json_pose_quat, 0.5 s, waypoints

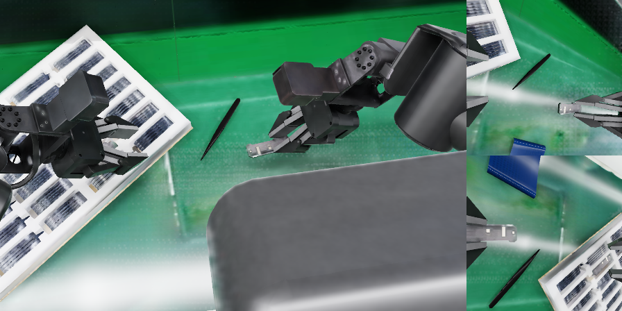R 362 -46 79, -9 57 -82, 99 15 0, 18. L 370 177 100, 17 -67 -72, -97 -25 0, 39. Camera 45 66 881, 35 -4 -94, -11 -99 0
{"right": {"position": [0.362, -0.046, 0.079], "rotation": [0.230, -0.620, -0.724, -0.199], "gripper": 0.018}, "left": {"position": [0.370, 0.177, 0.100], "rotation": [0.229, 0.734, -0.568, 0.294], "gripper": 0.039}}

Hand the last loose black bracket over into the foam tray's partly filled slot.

{"right": {"position": [0.369, 0.008, 0.084], "rotation": [0.241, -0.655, -0.677, -0.233], "gripper": 0.000}, "left": {"position": [0.369, 0.127, 0.100], "rotation": [0.266, 0.663, -0.646, 0.269], "gripper": 0.040}}
